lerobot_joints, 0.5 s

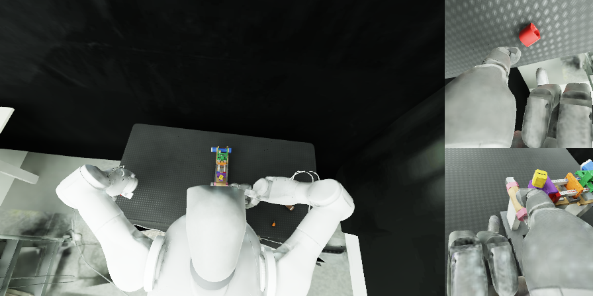R joints 114 -34 -65 104 72 -3 -23, 333 -48 137, 18 97 -17, 60 2 80, 40, tips -46 -72 199, -41 -118 197, -21 -77 97, -3 -80 91, 17 -87 79. L joints 113 -48 -85 88 15 -43 -39, 288 558 78, 0 0 -100, -44 90 0, 34, tips -46 79 196, -43 120 196, -20 80 100, 0 82 92, 19 85 84. Camera 52 -12 1242, 43 2 -90, 10 -99 2
{"right_j1.pos": 113.6, "right_j2.pos": -33.8, "right_j3.pos": -65.1, "right_j4.pos": 103.6, "right_j5.pos": 72.3, "right_j6.pos": -3.3, "right_j7.pos": -22.8, "right_grip.pos": 42, "right_thumb_x.pos": -45.6, "right_thumb_y.pos": -71.9, "right_thumb_z.pos": 198.6, "right_index_x.pos": -41.4, "right_index_y.pos": -118.4, "right_index_z.pos": 197.2, "right_middle_x.pos": -21.3, "right_middle_y.pos": -76.7, "right_middle_z.pos": 97.2, "right_ring_x.pos": -2.9, "right_ring_y.pos": -80.1, "right_ring_z.pos": 91.4, "right_little_x.pos": 17.1, "right_little_y.pos": -86.8, "right_little_z.pos": 79.3, "left_j1.pos": 112.8, "left_j2.pos": -47.8, "left_j3.pos": -85.0, "left_j4.pos": 87.6, "left_j5.pos": 14.9, "left_j6.pos": -42.7, "left_j7.pos": -38.9, "left_grip.pos": 34, "left_thumb_x.pos": -45.6, "left_thumb_y.pos": 79.3, "left_thumb_z.pos": 195.6, "left_index_x.pos": -43.1, "left_index_y.pos": 119.9, "left_index_z.pos": 195.5, "left_middle_x.pos": -20.3, "left_middle_y.pos": 79.6, "left_middle_z.pos": 100.4, "left_ring_x.pos": -0.1, "left_ring_y.pos": 81.9, "left_ring_z.pos": 91.5, "left_little_x.pos": 19.0, "left_little_y.pos": 85.3, "left_little_z.pos": 84.0}

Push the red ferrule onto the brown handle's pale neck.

{"right_j1.pos": 113.6, "right_j2.pos": -33.8, "right_j3.pos": -65.1, "right_j4.pos": 103.6, "right_j5.pos": 72.3, "right_j6.pos": -3.3, "right_j7.pos": -22.8, "right_grip.pos": 44, "right_thumb_x.pos": -45.4, "right_thumb_y.pos": -72.4, "right_thumb_z.pos": 198.5, "right_index_x.pos": -41.2, "right_index_y.pos": -117.8, "right_index_z.pos": 197.0, "right_middle_x.pos": -21.4, "right_middle_y.pos": -76.8, "right_middle_z.pos": 97.0, "right_ring_x.pos": -2.9, "right_ring_y.pos": -80.1, "right_ring_z.pos": 91.4, "right_little_x.pos": 17.1, "right_little_y.pos": -86.8, "right_little_z.pos": 79.3, "left_j1.pos": 106.6, "left_j2.pos": -46.6, "left_j3.pos": -81.5, "left_j4.pos": 84.1, "left_j5.pos": 16.6, "left_j6.pos": -43.1, "left_j7.pos": -36.9, "left_grip.pos": 36, "left_thumb_x.pos": -45.5, "left_thumb_y.pos": 79.8, "left_thumb_z.pos": 195.4, "left_index_x.pos": -42.8, "left_index_y.pos": 119.2, "left_index_z.pos": 195.3, "left_middle_x.pos": -20.3, "left_middle_y.pos": 79.6, "left_middle_z.pos": 100.4, "left_ring_x.pos": 0.0, "left_ring_y.pos": 81.9, "left_ring_z.pos": 91.6, "left_little_x.pos": 18.9, "left_little_y.pos": 85.4, "left_little_z.pos": 83.9}
